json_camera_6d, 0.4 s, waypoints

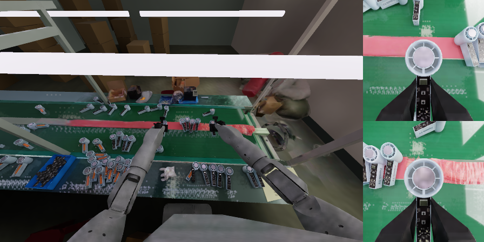R 297 72 967, 2 16 99, 100 1 -2, 24. L -169 72 973, 2 10 99, 100 1 -2, 24. Base. Camera 915, 0 -65 -76
{"right": {"position": [0.297, 0.072, 0.967], "rotation": [0.017, -0.987, 0.162, 1.000, 0.014, -0.020], "gripper": 0.024}, "left": {"position": [-0.169, 0.072, 0.973], "rotation": [0.016, -0.995, 0.099, 1.000, 0.013, -0.023], "gripper": 0.024}, "base": [0.000, 0.000, 0.000]}

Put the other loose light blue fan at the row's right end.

{"right": {"position": [0.297, 0.072, 0.967], "rotation": [0.016, -0.987, 0.162, 1.000, 0.013, -0.020], "gripper": 0.000}, "left": {"position": [-0.169, 0.072, 0.973], "rotation": [0.015, -0.995, 0.098, 1.000, 0.013, -0.022], "gripper": 0.000}, "base": [0.019, 0.000, 0.000]}
